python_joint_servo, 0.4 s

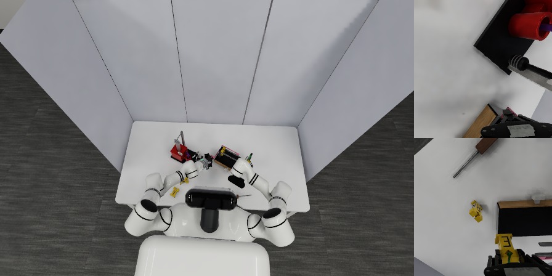R joints 39 110 -124 -88 9 92 264, 415 -201 146, 47 -24 -85, 47 88 1, 36. L joints -48 -119 134 51 -15 -31 -170, 469 13 60, 57 -30 -77, 82 30 49, 0. Camera -151 -2 1458, 48 3 -88, 7 -100 0
right.servo_j([0.678, 1.922, -2.158, -1.543, 0.161, 1.607, 4.606])
right.gripper.move(0.036)
left.servo_j([-0.834, -2.070, 2.333, 0.886, -0.256, -0.548, -2.969])
left.gripper.move(0.000)

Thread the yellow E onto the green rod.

right.servo_j([0.703, 1.894, -2.177, -1.524, 0.198, 1.587, 4.626])
right.gripper.move(0.024)
